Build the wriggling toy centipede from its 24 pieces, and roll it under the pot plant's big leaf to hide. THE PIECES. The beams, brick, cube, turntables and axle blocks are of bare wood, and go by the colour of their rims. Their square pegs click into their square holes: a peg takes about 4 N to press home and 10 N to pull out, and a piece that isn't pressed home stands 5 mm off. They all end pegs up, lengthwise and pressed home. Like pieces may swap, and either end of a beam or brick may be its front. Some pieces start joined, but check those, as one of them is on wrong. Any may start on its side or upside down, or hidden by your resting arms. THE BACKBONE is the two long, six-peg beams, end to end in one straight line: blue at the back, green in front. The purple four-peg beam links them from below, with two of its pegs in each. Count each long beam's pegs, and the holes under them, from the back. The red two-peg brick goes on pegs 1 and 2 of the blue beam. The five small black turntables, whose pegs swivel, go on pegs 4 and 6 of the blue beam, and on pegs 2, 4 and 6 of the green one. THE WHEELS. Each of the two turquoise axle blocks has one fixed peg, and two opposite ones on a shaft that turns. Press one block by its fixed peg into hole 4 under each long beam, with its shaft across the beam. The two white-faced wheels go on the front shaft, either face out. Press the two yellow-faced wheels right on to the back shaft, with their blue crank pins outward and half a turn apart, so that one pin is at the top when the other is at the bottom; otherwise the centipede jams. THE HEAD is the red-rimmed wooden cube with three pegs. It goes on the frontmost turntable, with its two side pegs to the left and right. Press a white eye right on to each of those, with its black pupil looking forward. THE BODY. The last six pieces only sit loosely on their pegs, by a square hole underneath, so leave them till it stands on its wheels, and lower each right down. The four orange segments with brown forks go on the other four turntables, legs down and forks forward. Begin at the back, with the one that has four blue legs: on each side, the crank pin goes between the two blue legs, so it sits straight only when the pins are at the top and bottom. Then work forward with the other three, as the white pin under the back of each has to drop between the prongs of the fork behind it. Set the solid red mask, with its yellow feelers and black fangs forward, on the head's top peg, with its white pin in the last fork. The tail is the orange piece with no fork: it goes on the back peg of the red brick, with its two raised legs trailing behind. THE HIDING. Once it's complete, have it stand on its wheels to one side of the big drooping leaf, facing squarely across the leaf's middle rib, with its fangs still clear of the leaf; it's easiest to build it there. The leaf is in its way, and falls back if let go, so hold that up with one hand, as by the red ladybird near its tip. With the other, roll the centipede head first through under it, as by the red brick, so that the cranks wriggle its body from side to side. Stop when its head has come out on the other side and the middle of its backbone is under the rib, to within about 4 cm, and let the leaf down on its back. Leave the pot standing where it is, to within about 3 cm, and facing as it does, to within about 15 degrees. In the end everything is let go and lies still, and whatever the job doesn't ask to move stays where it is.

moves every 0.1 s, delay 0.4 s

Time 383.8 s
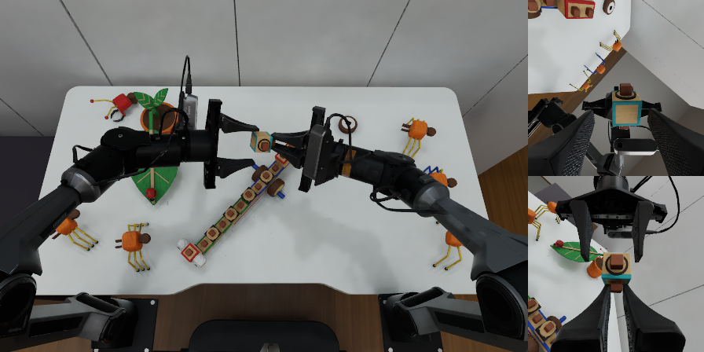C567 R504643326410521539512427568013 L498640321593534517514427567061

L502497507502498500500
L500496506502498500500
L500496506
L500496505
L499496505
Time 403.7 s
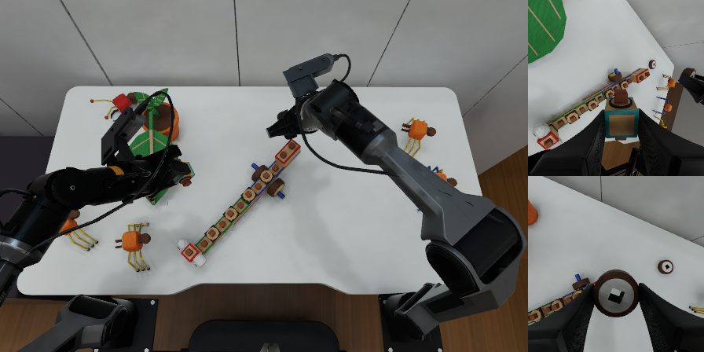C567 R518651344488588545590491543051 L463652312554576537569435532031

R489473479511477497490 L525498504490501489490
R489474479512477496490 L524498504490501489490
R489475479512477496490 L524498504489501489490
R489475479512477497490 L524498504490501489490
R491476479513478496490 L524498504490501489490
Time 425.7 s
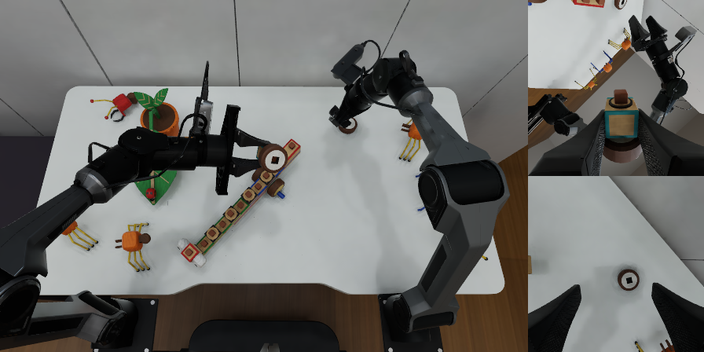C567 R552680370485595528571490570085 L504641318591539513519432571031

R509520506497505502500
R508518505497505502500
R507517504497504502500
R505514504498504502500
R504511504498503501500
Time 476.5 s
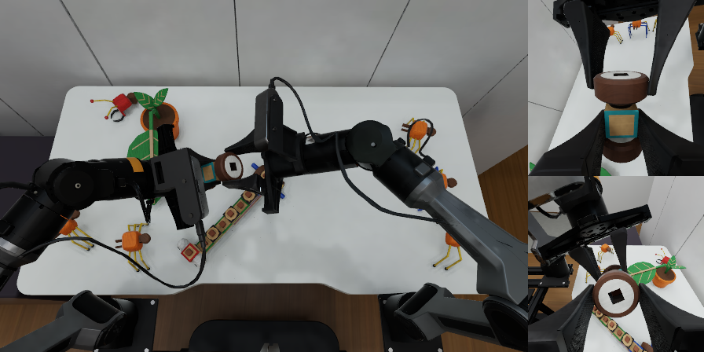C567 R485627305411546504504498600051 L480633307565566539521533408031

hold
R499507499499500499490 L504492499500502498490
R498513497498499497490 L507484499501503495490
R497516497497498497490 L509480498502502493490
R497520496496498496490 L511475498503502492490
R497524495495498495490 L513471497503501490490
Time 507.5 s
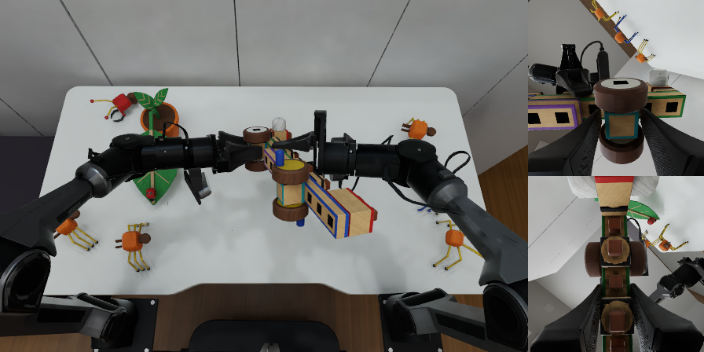C567 R506637317403521515504568427031 L499642322597516518476566571045

hold
hold
hold
hold
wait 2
R501500500 L487498498502500501500
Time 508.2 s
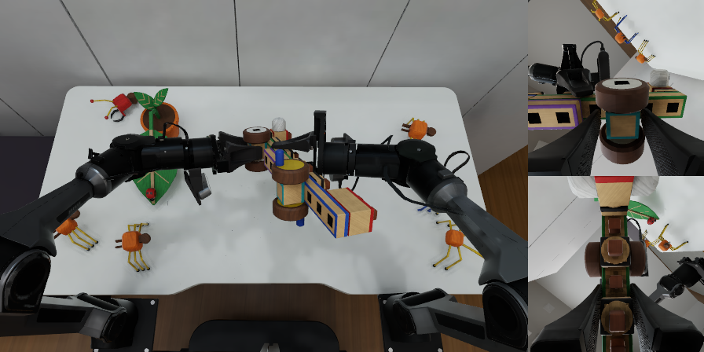C567 R506637317403522515504568427031 L499642322597516518476567570046

L475497495503501502500
R501501501 L473498489510503506500
L477499483516506509500
R501501500500501499490 L483501481521508511500
R501501500 L485503481523509512500
R502502500 L486504483523509513500
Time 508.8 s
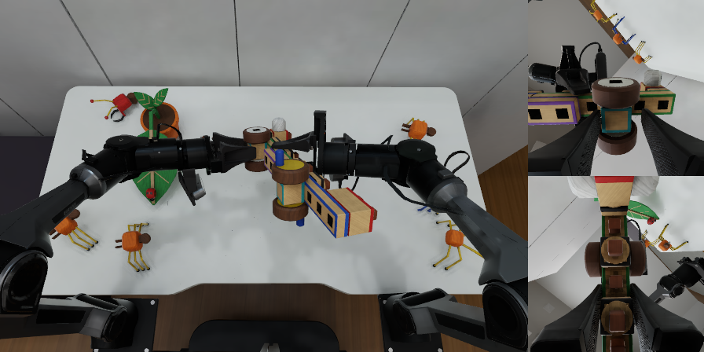C567 R506637317403522514504568427031 L493643322596519519473566570046

R502502500 L486505484523509513500
R502502501 L486506485523509513500
R503502500 L485507487523509513500
R501508501505498495490 L485507489524508514500
R499514501511495491490 L485507490524508514500
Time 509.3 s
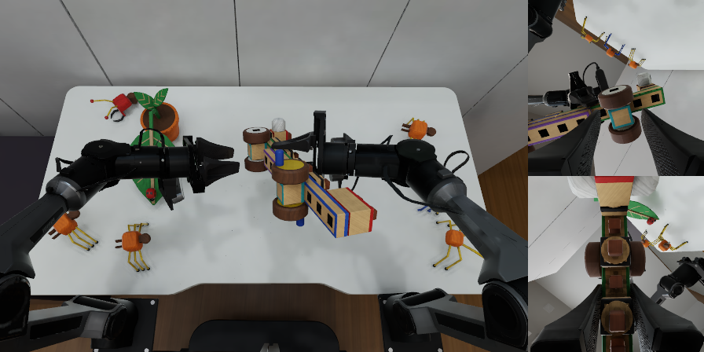C567 R506637317403522514504568427031 L487645315594529515473542587046

R498519501516492488490 L485507491524508514500
R497521500519491487490 L484507492523509514500
R497521500519490487490 L484507493523509514500
R498520500519490488490 L484507494523509514500
R499519501519490488490 L484507495523509515500
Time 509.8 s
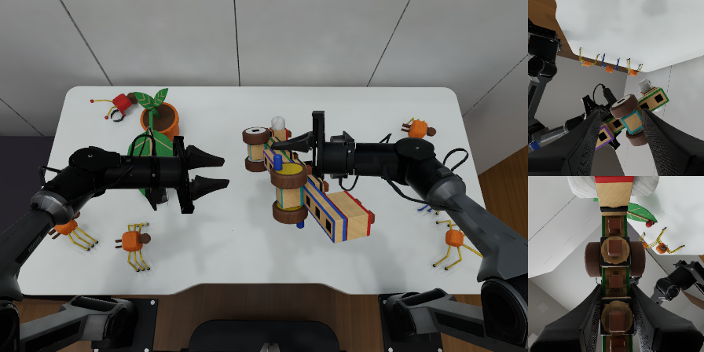C567 R506639317404525512511574433031 L482648310590541514479512597046

R499519502519490488490 L483507495523510515500
R499519502519489488490 L483506496523510515500
R500519502519489488490 L483506496523510515500
R501519502519489489490 L482505498523510515500
R501519503519489489490 L482505498523510515500
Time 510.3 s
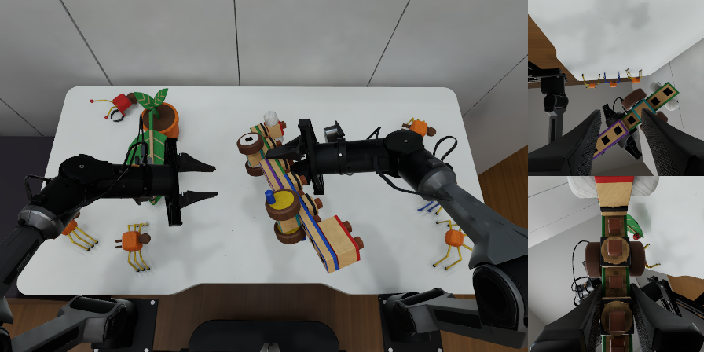C567 R504645317407536506531585457031 L477652306583553515492483598046

R501519504518489489490 L482504499522511515500
R501518505518488489490 L482504500522511515500
R502518505518488489490 L482503501522511516500
R502518505519488489490 L482503501522511516500
R503519505519488490490 L481502501522511516500
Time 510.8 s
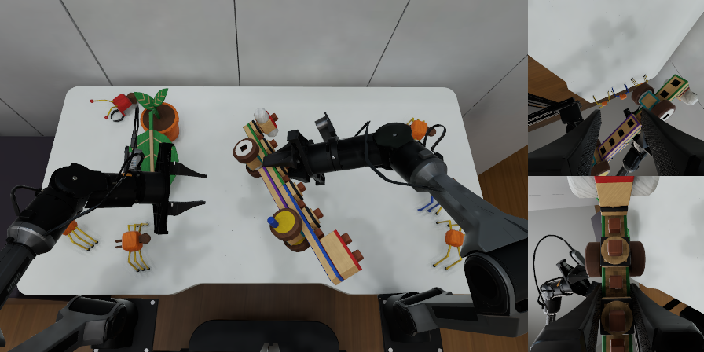C567 R503651317411546500546588486031 L471654303576563518512460591046

R503519506519488490490 L481502501522511516500
R503519507519487490490 L481501502522511516500
R503518508519487490490 L481500503522511516500
R503518509519487490490 L481499504522512517500
R503518509519487490490 L481498504521512517500
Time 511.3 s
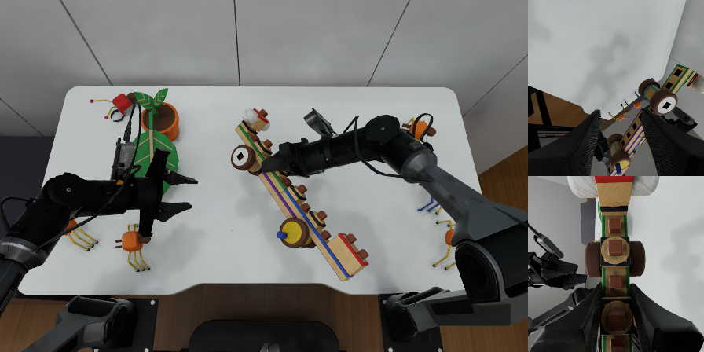C567 R503657318417556497555582516031 L465657302566571524534443575046

R503519510519487490490 L481497504521512518500
R504519510519486490490 L481497504521512518500
R504519510520486490490 L481497504521512518500
R504518511520486490490 L481496504520512518500
R503519512520485490490 L482495505520512518500
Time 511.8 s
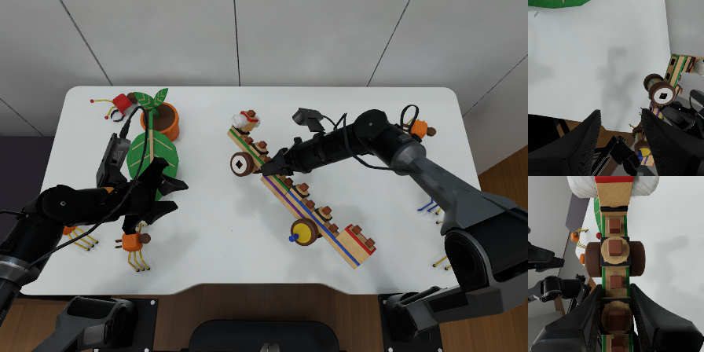C567 R503662320424564495556570544031 L458658302556577532556437554046

R503519513520485490490 L482494505520512518500
R504519513520484491490 L482493505520512518500
R504519513520484491490 L481493505520512519500
R504519514520484491490 L481492505519512519500
R503520515520484491490 L482491505519512519500
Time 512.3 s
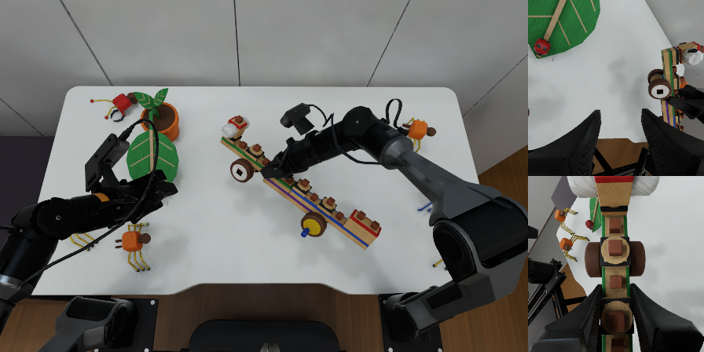C567 R503668323431572494550553569031 L452658303545580541576442530046

R503521515520483491490 L482490505519512520500
R503522515520483491490 L482490505519511520500
R503523515520482491490 L482490505518511520500
R503524516520482491490 L483489505518512520500
R503525516520482491490 L484488504517512520500
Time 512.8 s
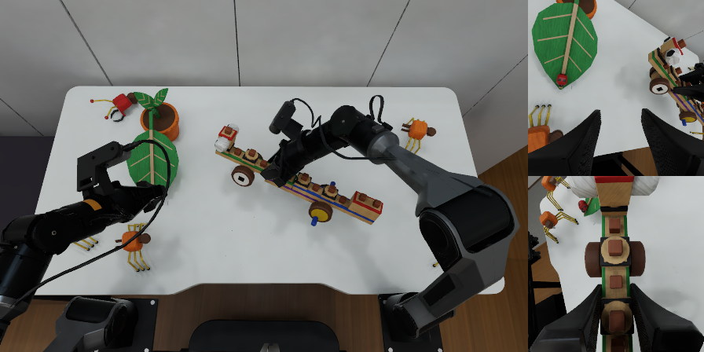C567 R502676325438578495535534587031 L446656303534579551590457506046

R503524515519483492490 L485489504516510519500
R503519514516486493490 L487490504514508515500
R503516512513490494490 L489490504512506513500
R504514511511493495490 L492490504510506511500
R504512510510495496490 L492491504509504509500
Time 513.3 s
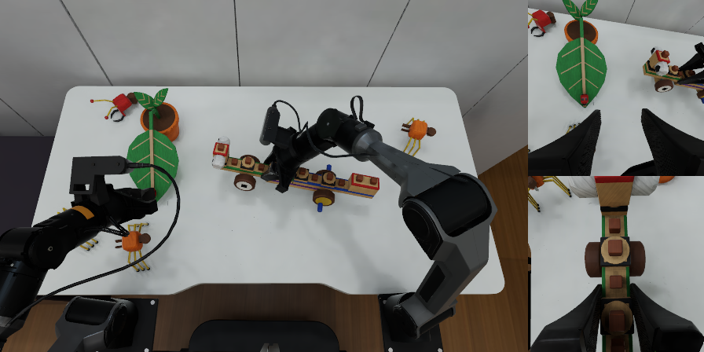C567 R502685328445584496515515598031 L440655303524576560597481486046

R504511510510495497490 L493491504508504508500
R505511509509495497490 L495491504508504507500
R505511508509495497490 L494491504508503507500
R504512507508496497490 L494491503508503507500
R504510506507497497490 L494491503507502506500
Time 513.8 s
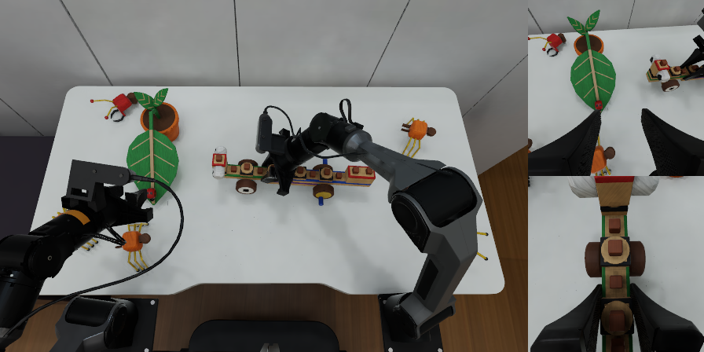C567 R501691329448585496507509599031 L437654303519574565598493479046

R504507505506498497490 L496492503506502505500
R505504505506498497490 L497492504505502503500
R505503505506498498490 L498492504505502503500
R505503505506498498490 L499492503505502502500
R505503505506498497490 L499492503505501501500
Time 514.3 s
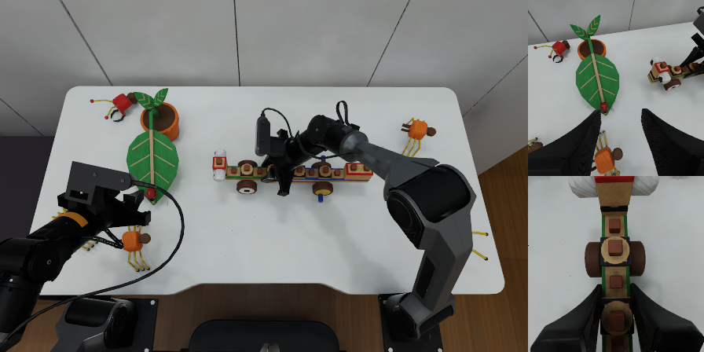C567 R501694330449586497504506600031 L435653303516573567597500477046

R506503505505499497490 L499492503505500501500
R506503505505499497490 L500492503504500501500
R506503505506499497490 L499492504504500501500
R506503506506499497490 L498492504505500501500
R506503506506499497490 L498491504505501501500
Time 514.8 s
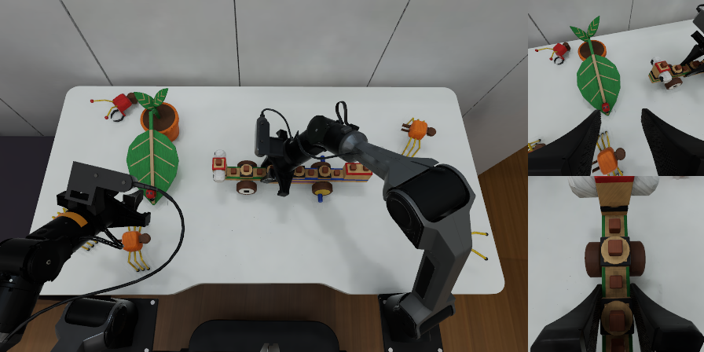C567 R501694330449586497503505600031 L435653303516573567597501475046

R506503505506498497490 L499492504505501501500
R506503505506498497490 L499492503505501501500
R506503505506498497490 L499492503505501501500
R506503505505499497490 L499492503504500501500
R506503505505499497490 L500492503504501501500
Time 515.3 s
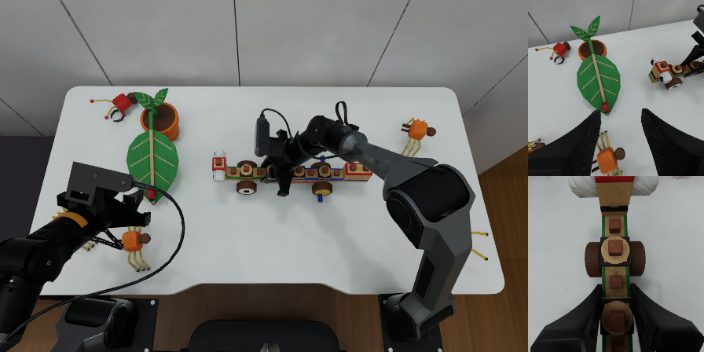C567 R501694330449586497503505600031 L435653304516573567597501475046

R505502504505499498490 L499492504504500501500
R505502503504499498490 L499492504505500501500
R504502503504499498490 L499492503505500501500
R504501503504498498490 L499491503505500501500
R504501504504498498490 L498492503504501501500
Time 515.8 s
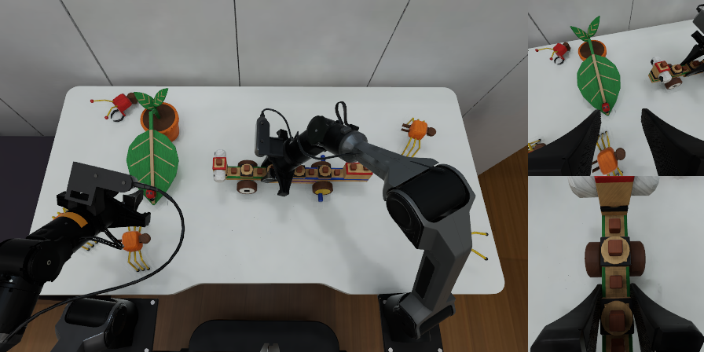C567 R501694330449586498503504600031 L435653303516573567597501475046

R504501504504499498490 L498492503504501501500
R504501504504499498490 L499492503505501502500
R504501504504499498490 L500492503504501501500
R504501504504498498490 L499493503504500501500
R504501503504498498490 L499492503504500501500
